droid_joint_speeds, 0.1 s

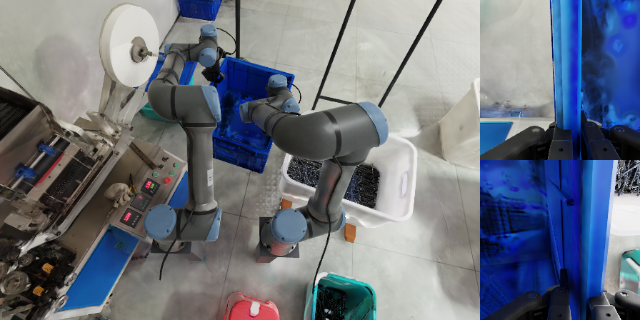R joints -72 -107 -114 -65 93 37, 459 -197 745, -27 -3 -96, -32 -94 12, 12. L joints -88 -142 -55 -78 89 19, 787 104 751, -9 -3 -100, -31 -95 5, 6. Camera -197 -46 1778, 46 0 -89, 3 -100 2

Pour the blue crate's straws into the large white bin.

[0.02, -0.09, 0.00, 0.05, 0.05, 0.01, 1.00, 0.03, -0.05, -0.01, 0.01, 0.03, 0.03, 1.00]
